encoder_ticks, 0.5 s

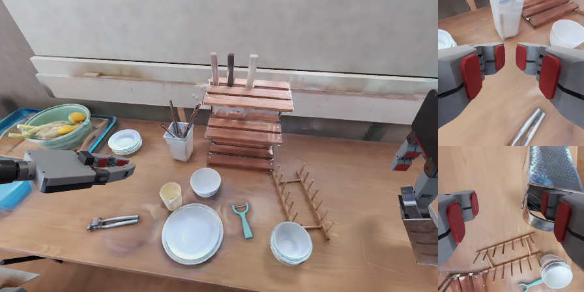R joints -17 63 -141 79 60 -125 -38, 408 -527 223, -5 -19 -98, -96 28 0, 106. L joints -106 -81 92 -126 -37 96 17, 536 303 159, 58 -50 -65, -66 -75 -1, 24. Torso joints 58. Base. Camera 78 -1 714, 71 -1 -71, -1 -100 0
1856,2766,441,2946,2728,625,1619,106,838,1121,3089,618,1625,3135,2246,24,58,0,0,2048

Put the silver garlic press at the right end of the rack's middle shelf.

1858,2801,425,2853,2686,674,1568,106,838,1121,3089,618,1625,3135,2246,24,58,0,0,2048
